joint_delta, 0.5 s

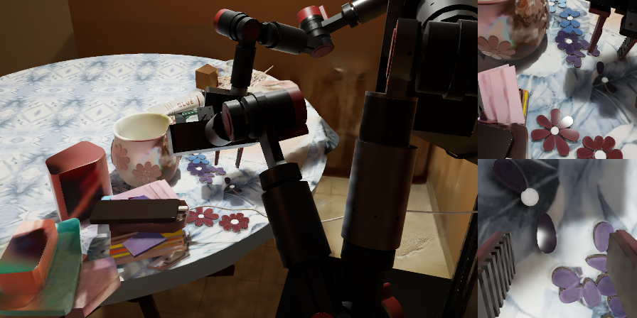R joints 150 -100 -140 -66 42 98 -55, 379 -5 62, 11 20 -97, 93 32 17, 41. L joints -91 -68 124 -145 -31 75 6, 366 171 207, 42 -71 -57, -86 -51 0, 70. Camera 80 914 666, 24 -81 -53, -96 -28 -1

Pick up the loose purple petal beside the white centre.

R533431508648466527449485
